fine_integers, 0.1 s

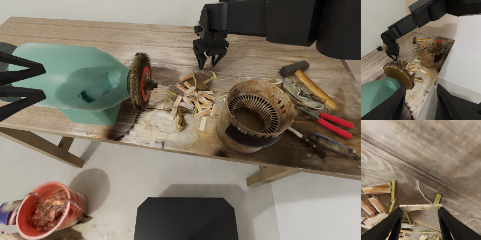R 692 -69 44, -7 1 -100, 38 -92 -4, 49. L 365 220 303, 37 -88 -29, -93 -37 -5, 45. Base. Camera 217 26 458, 50 1 -87, 0 -100 -1
69241,-6874,4366,-30561,-6081,1102,4914,36473,21999,30337,17316,-12175,13188,4476,0,0,0

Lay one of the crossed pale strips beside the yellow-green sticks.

70357,-5428,2442,-30559,-6079,1030,3849,36471,22004,30338,17312,-12163,13216,4451,-1,0,3
